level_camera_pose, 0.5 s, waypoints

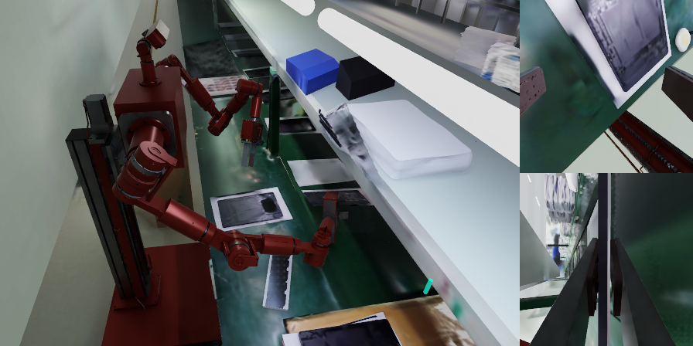R 286 862 1052, 33 29 90, 2 95 -32, 7. L -49 800 1239, -15 85 -51, -24 -53 -81, 94. Camera 925, 0 56 83, 100 0 0
R571715513533529590502595468007 L488700560485585449476447419094

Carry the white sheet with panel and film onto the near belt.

R571717514532533589501594465041 L488700560485585449477447418094
